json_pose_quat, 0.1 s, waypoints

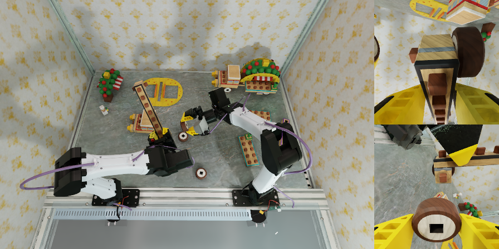R 268 1 182, -19 92 -35, 49 40 77, 51. L 218 107 215, 95 18 -26, -25 94 -23, 31. Camera -165 3 954, 49 -1 -87, 0 -100 1
{"right": {"position": [0.268, 0.001, 0.182], "rotation": [0.224, -0.160, -0.805, -0.526], "gripper": 0.051}, "left": {"position": [0.218, 0.107, 0.215], "rotation": [0.608, -0.169, 0.776, -0.013], "gripper": 0.031}}

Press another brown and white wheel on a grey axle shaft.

{"right": {"position": [0.254, 0.019, 0.196], "rotation": [0.230, -0.102, -0.787, -0.564], "gripper": 0.009}, "left": {"position": [0.218, 0.106, 0.214], "rotation": [0.607, -0.171, 0.776, -0.014], "gripper": 0.000}}
